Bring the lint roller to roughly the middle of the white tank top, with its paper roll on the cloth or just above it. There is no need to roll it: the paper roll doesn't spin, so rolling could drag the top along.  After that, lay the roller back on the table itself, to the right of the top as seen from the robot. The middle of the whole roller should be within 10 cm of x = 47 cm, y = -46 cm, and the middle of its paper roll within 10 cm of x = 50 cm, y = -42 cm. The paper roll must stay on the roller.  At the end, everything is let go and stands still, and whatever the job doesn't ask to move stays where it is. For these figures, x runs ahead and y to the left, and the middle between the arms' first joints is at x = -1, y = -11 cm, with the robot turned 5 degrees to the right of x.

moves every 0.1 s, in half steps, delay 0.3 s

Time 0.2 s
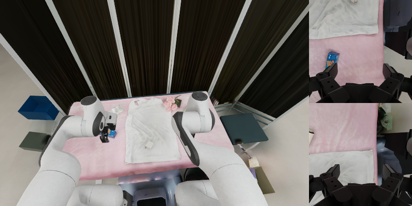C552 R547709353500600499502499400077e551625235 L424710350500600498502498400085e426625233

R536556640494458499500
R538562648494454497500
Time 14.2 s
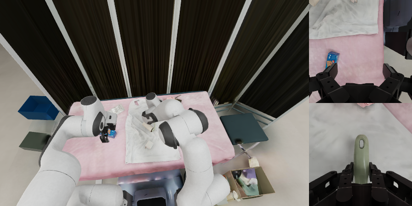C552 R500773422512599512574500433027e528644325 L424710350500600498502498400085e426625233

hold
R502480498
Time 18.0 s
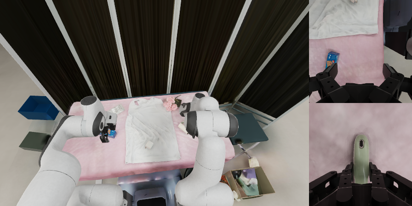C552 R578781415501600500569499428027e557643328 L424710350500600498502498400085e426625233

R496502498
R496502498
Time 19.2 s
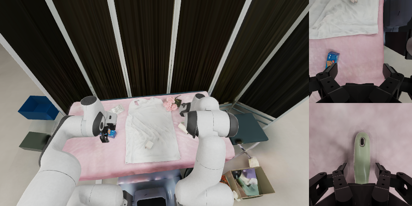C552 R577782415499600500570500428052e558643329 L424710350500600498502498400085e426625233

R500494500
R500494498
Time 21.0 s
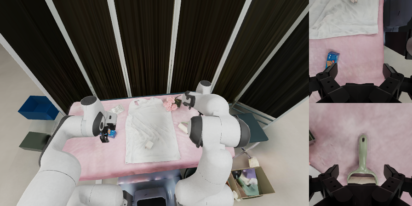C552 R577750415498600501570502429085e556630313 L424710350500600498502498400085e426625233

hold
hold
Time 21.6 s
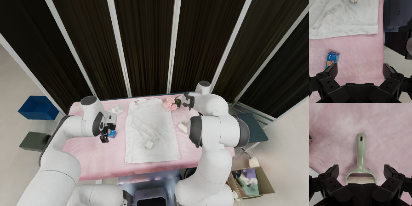C552 R577751414500600500570500428085e556630313 L424710350500600498502498400085e426625233

hold
hold
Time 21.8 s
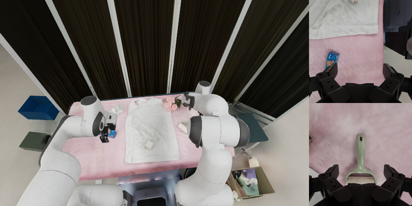C552 R577751414500600500569500428085e556630313 L424710350500600498502498400085e426625233

hold
hold
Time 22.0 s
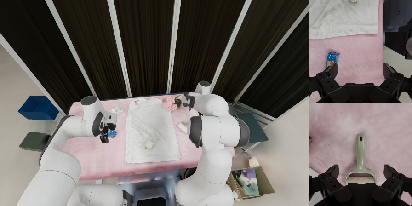C552 R577751414500600500569500428085e556630313 L424710350500600498502498400085e426625233

hold
hold
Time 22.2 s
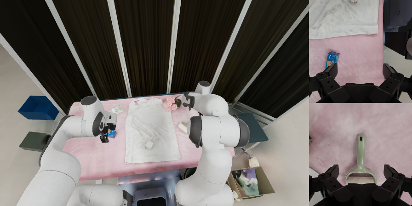C552 R577751414500600500569500428085e556630313 L424710350500600498502498400085e426625233

hold
hold
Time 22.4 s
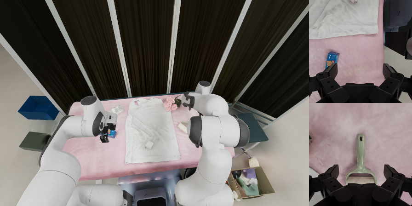C552 R577751414500600500569500428085e556630313 L424710350500600498502498400085e426625233

hold
hold
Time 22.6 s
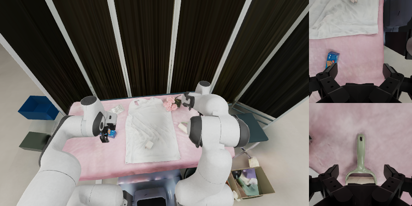C552 R577751414500600500569500428085e556630313 L424710350500600498502498400085e426625233

done
